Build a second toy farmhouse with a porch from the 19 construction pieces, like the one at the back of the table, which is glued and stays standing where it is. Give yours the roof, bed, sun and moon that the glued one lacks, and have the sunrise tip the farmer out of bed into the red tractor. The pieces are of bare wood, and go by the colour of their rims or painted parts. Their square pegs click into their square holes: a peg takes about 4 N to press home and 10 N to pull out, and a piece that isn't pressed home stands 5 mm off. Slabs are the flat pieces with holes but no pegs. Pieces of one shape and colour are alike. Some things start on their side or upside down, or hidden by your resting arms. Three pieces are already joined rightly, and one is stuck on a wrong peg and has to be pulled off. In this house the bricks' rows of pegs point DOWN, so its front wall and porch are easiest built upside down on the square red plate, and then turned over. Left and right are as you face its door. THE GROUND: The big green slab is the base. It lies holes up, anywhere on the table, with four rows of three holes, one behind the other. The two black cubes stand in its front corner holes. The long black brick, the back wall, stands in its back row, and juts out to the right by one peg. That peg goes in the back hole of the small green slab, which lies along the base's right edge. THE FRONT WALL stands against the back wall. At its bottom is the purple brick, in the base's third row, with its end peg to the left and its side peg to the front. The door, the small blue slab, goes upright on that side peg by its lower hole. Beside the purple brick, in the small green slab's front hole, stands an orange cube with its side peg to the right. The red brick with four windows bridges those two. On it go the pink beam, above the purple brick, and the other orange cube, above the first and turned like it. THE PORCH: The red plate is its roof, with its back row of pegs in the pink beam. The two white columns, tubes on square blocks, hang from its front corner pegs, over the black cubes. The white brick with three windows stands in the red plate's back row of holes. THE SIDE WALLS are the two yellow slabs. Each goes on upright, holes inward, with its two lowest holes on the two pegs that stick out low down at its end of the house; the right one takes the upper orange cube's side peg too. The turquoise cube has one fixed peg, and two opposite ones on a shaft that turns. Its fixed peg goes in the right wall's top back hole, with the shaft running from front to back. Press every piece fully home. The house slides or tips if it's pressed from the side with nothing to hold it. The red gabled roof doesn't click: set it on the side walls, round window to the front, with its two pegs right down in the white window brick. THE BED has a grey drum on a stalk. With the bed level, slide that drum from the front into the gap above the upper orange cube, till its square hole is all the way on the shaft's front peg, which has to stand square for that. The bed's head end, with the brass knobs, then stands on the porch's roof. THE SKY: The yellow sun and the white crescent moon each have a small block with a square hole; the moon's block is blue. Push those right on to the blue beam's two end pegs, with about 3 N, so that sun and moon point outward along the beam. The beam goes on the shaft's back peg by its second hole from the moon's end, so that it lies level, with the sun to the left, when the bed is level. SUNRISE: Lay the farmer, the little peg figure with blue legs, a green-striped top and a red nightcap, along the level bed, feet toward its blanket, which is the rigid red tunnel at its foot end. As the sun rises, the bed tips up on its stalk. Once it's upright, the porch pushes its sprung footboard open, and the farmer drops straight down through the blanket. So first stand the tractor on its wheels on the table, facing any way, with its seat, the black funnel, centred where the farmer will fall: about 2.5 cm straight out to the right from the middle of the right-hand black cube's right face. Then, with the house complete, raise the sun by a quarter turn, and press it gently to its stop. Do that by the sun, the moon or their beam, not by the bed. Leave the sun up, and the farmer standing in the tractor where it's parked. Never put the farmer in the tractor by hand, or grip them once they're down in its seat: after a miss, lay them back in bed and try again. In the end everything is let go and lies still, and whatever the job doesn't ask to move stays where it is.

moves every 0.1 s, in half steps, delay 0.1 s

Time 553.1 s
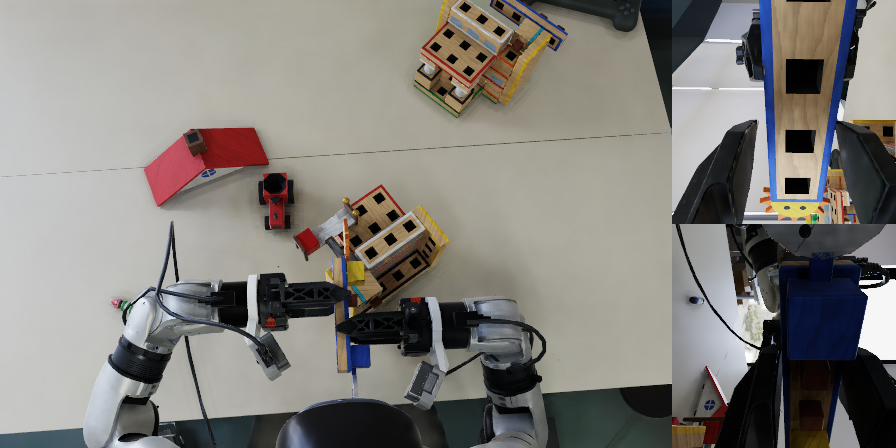C572 R503680278400499496501400500031e560710251 L506679287600500505500600501044e437695253

L480500499
L460500497
L444498496
L442494496
L438492501489492491500
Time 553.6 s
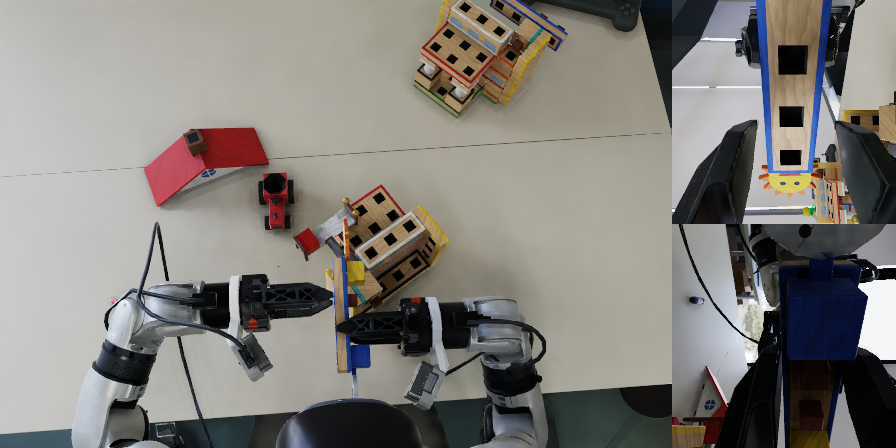C572 R503680278400500496501400500031e560710251 L498680287600502506498600501044e434693249

L431490507479484484500
L433484513472478478500
L437478517472476476500
L442478522472474478500
L446478526472474478500
